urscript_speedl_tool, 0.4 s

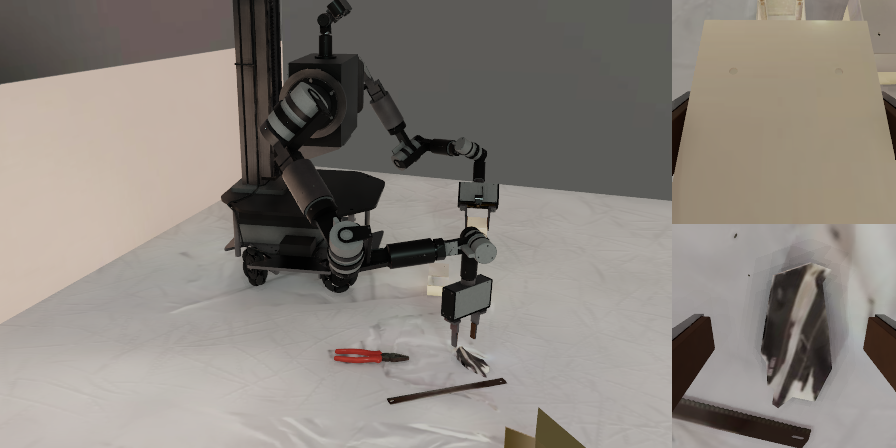R 346 876 1502, 0 100 0, 82 -1 57, 64. L 497 770 2091, -13 71 -70, -98 0 19, 67. Base. Camera 947, 0 34 94, 100 0 0

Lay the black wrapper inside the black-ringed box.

speedl(in_tool([-0.008, 0.012, 0.054, 0.02, -0.01, 0.07]), a=5) # right
rq_move(34) # right
speedl(in_tool([0.000, 0.000, 0.000, 0.00, 0.00, 0.00]), a=5) # left
rq_move(76) # left
set_base([0.000, 0.000, -0.002])
